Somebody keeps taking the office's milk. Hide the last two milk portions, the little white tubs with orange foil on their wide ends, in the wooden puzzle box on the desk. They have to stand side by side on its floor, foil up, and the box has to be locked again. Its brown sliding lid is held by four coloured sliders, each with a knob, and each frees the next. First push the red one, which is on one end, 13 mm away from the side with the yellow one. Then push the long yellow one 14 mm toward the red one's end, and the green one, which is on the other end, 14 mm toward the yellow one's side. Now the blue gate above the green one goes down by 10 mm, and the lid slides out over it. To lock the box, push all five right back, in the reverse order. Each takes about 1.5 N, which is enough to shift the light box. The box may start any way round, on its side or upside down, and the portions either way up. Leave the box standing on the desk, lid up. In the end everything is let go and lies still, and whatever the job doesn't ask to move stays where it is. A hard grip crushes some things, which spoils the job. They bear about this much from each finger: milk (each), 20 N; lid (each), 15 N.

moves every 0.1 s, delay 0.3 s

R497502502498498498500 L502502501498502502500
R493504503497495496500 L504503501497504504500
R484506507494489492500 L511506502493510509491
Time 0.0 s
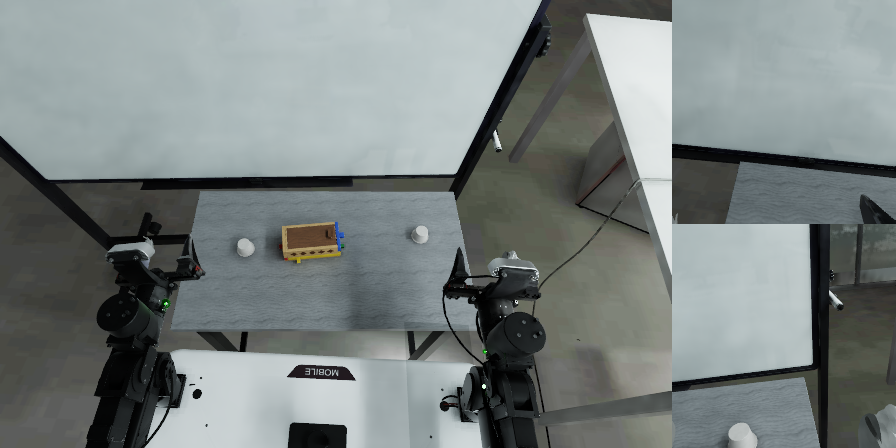C559 R570662337503505600600508497086 L417663343499507600598480502087

R476506510492484488500 L516508503490514513491
R469508513490479485500 L521512504488519516486
R465510515489476483500 L523514504487521518490
R463511516489473483500 L525514504486523519485
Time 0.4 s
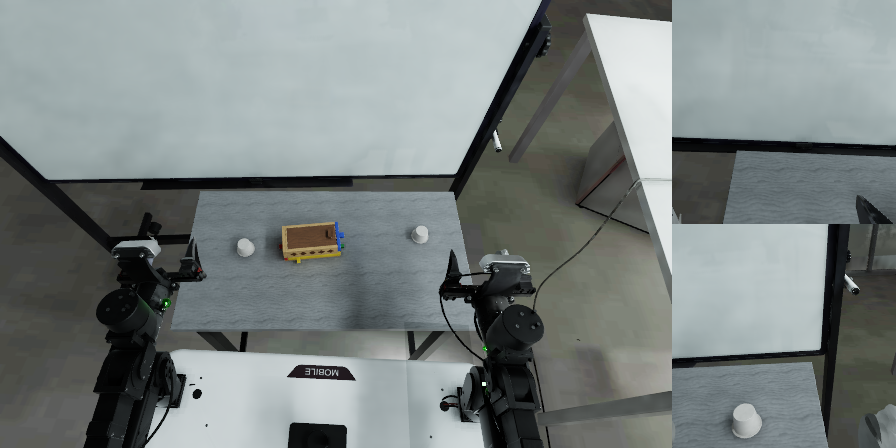C559 R565667339493517598600501507086 L420667344508517598599489494079

R463512516489472483500 L525514504486524519490
R463513515490471484500 L526515503487526518486
R463515514490471486500 L526515503488527517490
R467514511492475489500 L522513502491524513489
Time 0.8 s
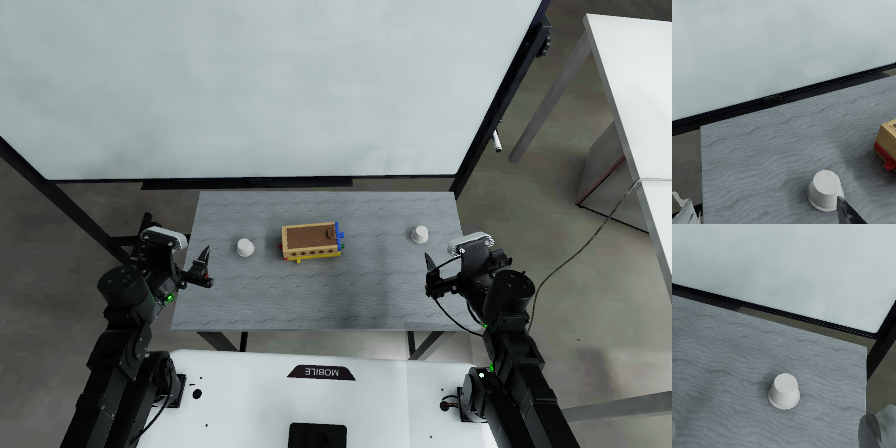C559 R554672344471537588593488535086 L427673346525537590596506471063

R472511508494478492500 L518510501493520510493
R478509506495482495500 L515507501495516506492
R481508504496484497500 L514506501496515504495
R478510505495482498500 L516508501496517503491
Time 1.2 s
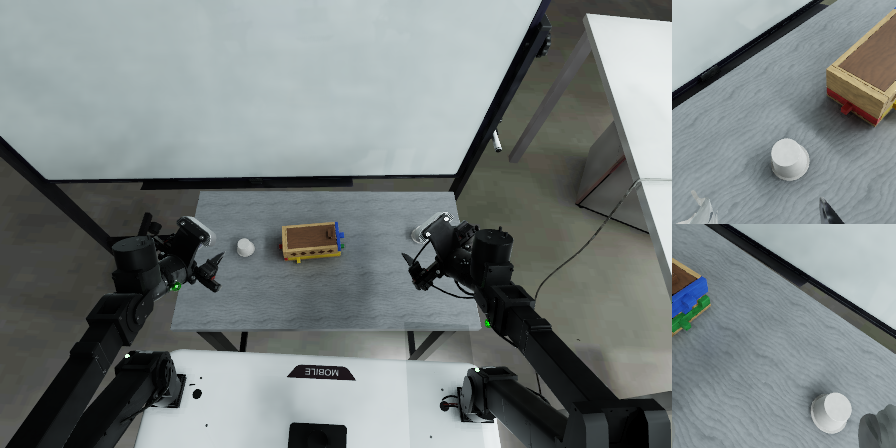C559 R543678350452554569574482565086 L436679347540557572580516442047

R473511507494478498500 L518509501495519503493
R465515510493472499500 L524512502494525503485
R459518511492468501500 L528515502493530502488
R456521511492466503500 L531517501492534499482
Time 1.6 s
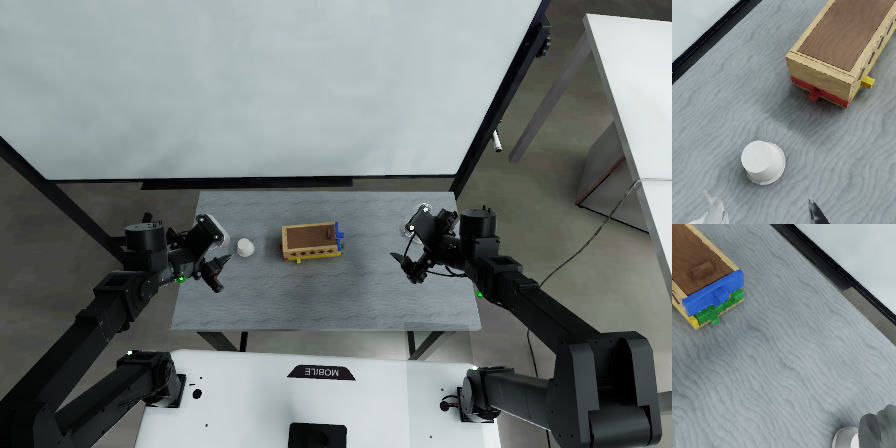C559 R534683355440562551555485582086 L442684348550566556564516425035

R455520510492465505500 L531518501493534497487
R459518508492468507500 L529516499494531495488
R463515505492471508500 L527513498494528494493
R474509500494479507500 L520507497496520494492
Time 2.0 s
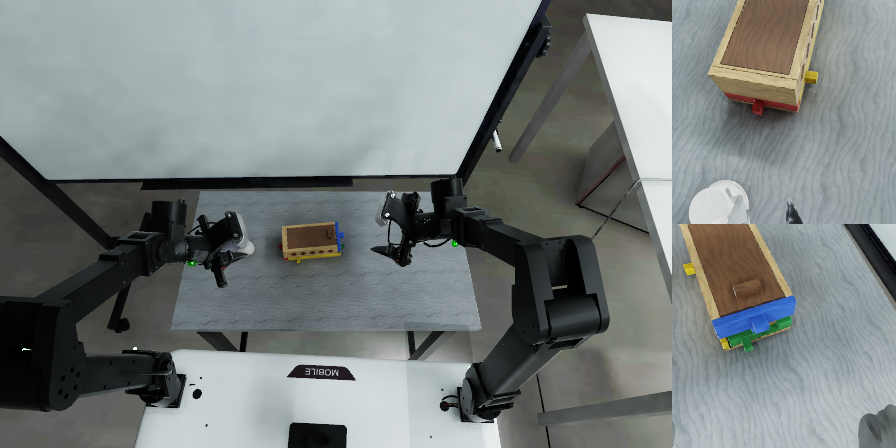C559 R521690362427565522523493597086 L451690349563571530535508407016

R482504496495486505500 L513503496497514495500
R491498495496493504500 L507499496498507496500
R495496494497496503500 L505497496499503497500
R497496494498498503500 L504496496498501497500
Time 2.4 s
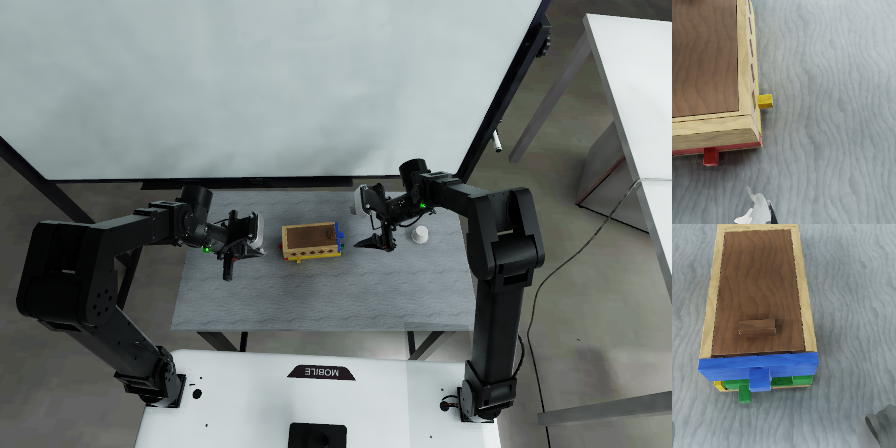C559 R510697367421560493492501600086 L458696350571570504505501400000

R497496495498499503500 L503496496498501497500
R497496495498499503500 L503496496498501497500
R497496495498499502500 L503497497499501497500
R498497496 L502498498
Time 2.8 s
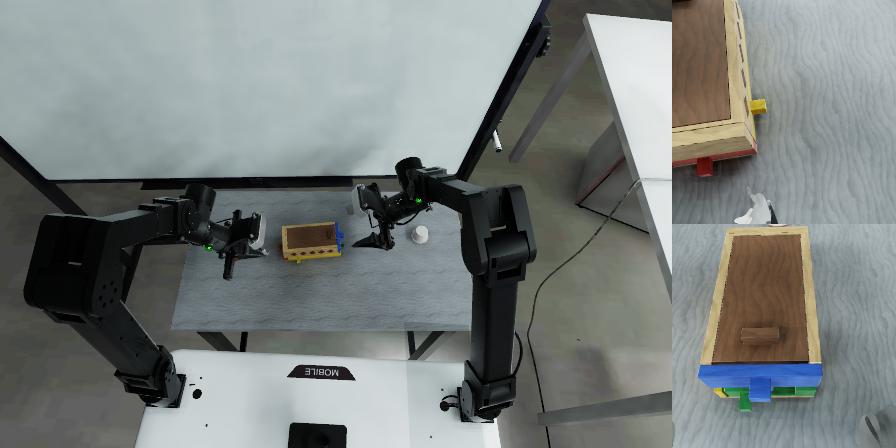C559 R508697367420560489488502599086 L459697350572570501501501400000

R499498497
R500498499
hold
hold
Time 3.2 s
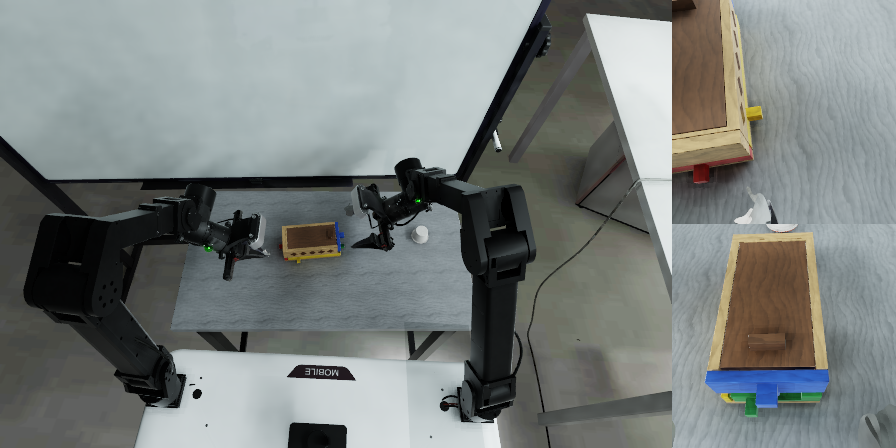C559 R508696366420558488488503599086 L460696349573568500500500400000

hold
hold
hold
R493503500
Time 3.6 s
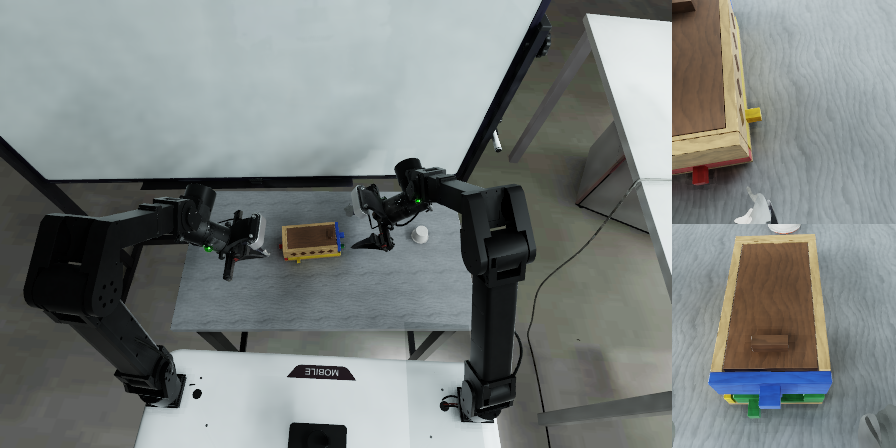C559 R508696366419558488487504599086 L460696349574568500500500400000

R485507499501501501500
R475515498
R470519497501501501500
R474519499
R481517500
R492512503500502499473
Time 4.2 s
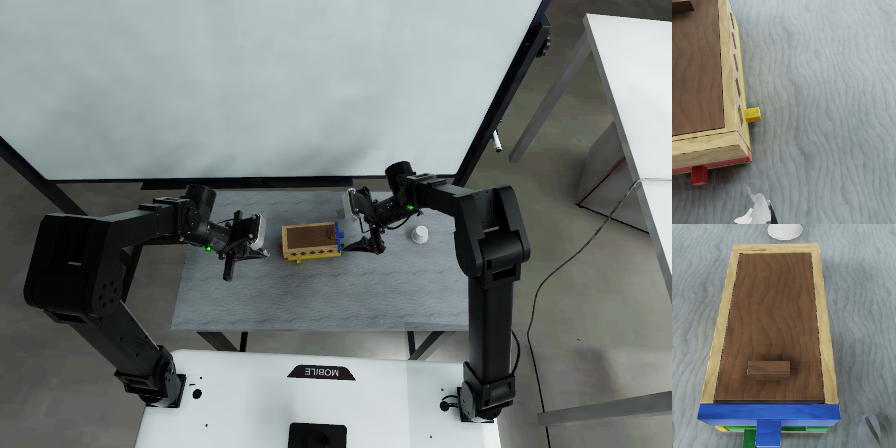C559 R500700364418556488486501599086 L460696349574568500500500400000

R498508503500502498473
R501506502500502498486
R502506502499502498488
R502501502500502498488
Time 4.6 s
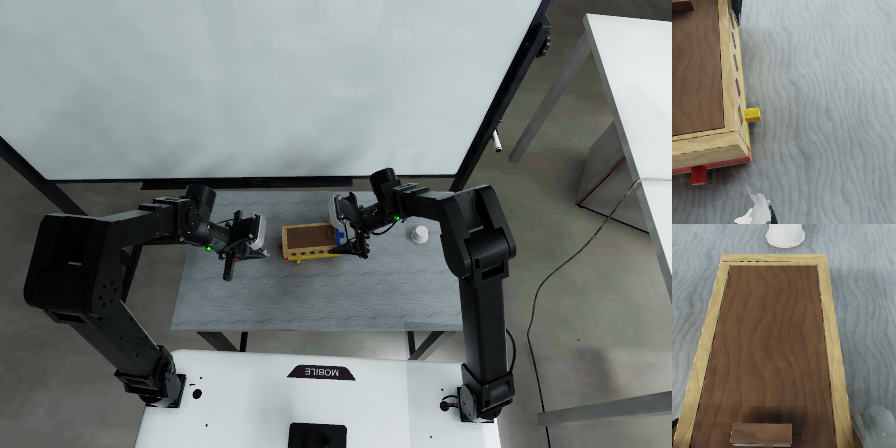C559 R494703364418556488486501599073 L460696349574568500500500400000

R502496502500501498488
R506495496500503498490
R510494491500504498490
R517494483500506500490
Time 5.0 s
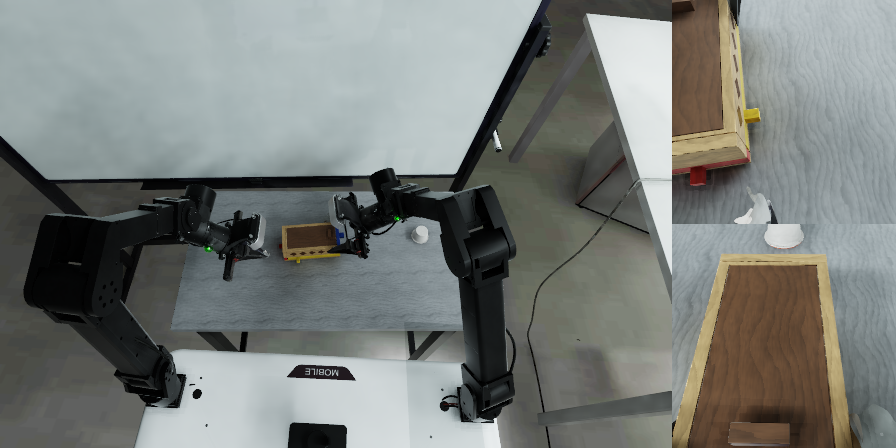C559 R494703364418556488487501599072 L460696349574568500500500400000

R522495477501508501490
R518498481501507501490 L507504501
R511500489502505501490 L515508501
R504503497502503501490 L519512502
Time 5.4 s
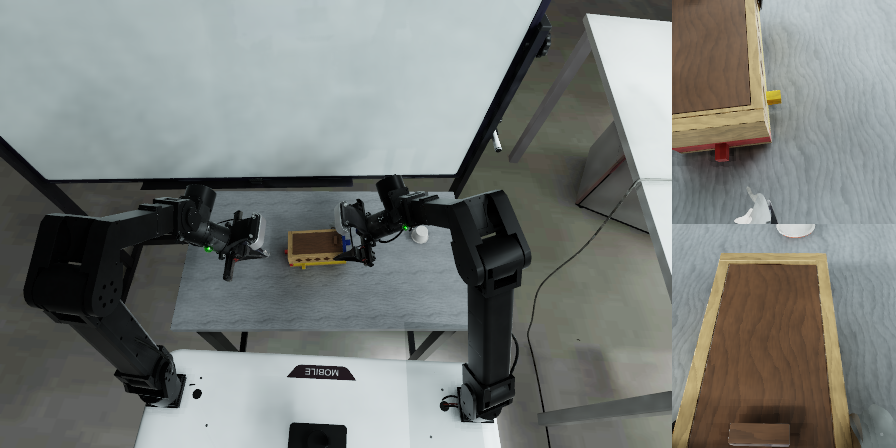C559 R501702356419558493494503600073 L460696349574568500500500400000

R501507501 L519513503
R501507503501501497490 L510508504
R501508502501501494490 L503504504
R502508502500501494490 L498503504
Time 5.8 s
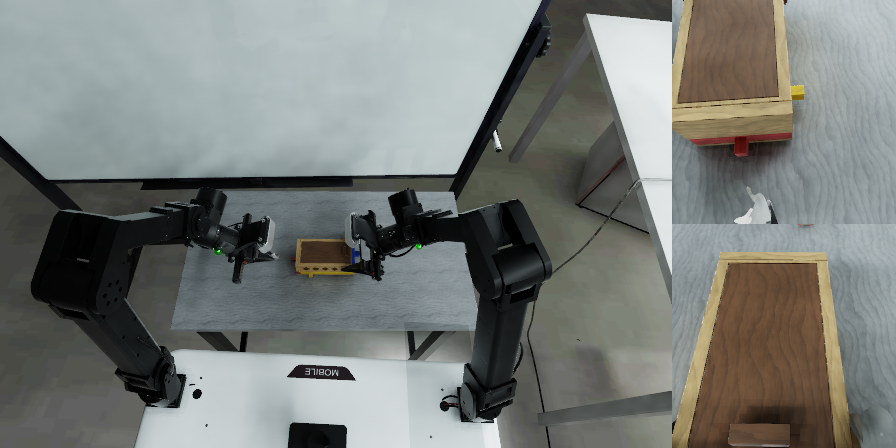C559 R503702353418557497498502600072 L466699348574567499499500400000

R502507501500501495490 L498503503
R503507500500502496490 L498503503
R503507500500502496490 L498503503
R503507500500501496490 L499502502
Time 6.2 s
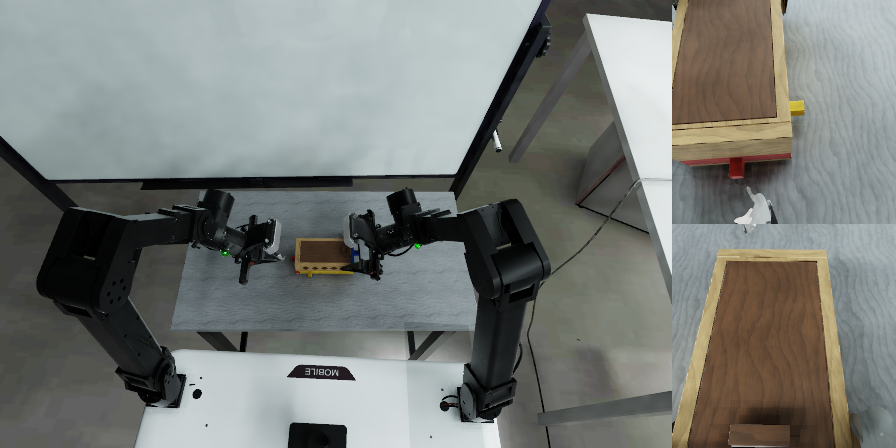C559 R503703353419558497497501600072 L468700348575567499499500400000

R503507500499501496490 L499501502
R503507500499501496490
R503507500500501497490
R502506500
